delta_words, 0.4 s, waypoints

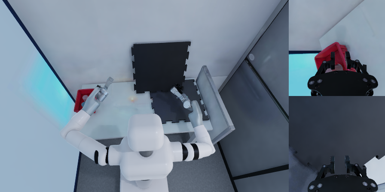R 287 1048 830, -30 19 93, 62 -70 35, 22. L -360 1037 792, -28 61 74, 73 64 -25, 21. Camera 1246, 1 83 56, 100 -1 0

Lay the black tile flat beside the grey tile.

R right 62 up 10 away 45 tipaway 1 tipright 22 close 1 L right 148 up 31 away 53 tipaway 3 cw 14 tipleft 20 close 1
